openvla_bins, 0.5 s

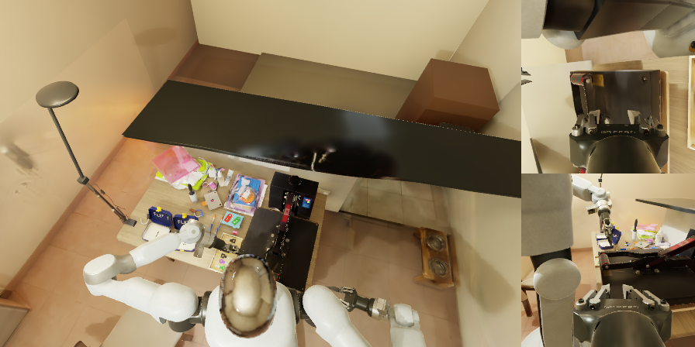R 287 507 1090, -82 -10 57, 44 -74 51, 23. L -88 404 1256, 77 47 42, -56 21 80, 52. Camera 1455, 1 -56 -83

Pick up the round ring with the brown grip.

128 128 128 128 128 128 60 91 97 160 142 109 142 129
